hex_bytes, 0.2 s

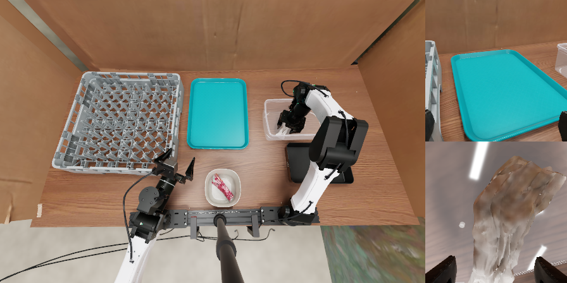R 341 760 324, -5 99 -14, 91 -1 -41, 58. L -124 613 155, 38 11 92, 92 -4 -38, 94. Camera 790, -1 95 33, 100 1 0

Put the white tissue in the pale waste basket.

8068058438008008005F8800800800800800800000
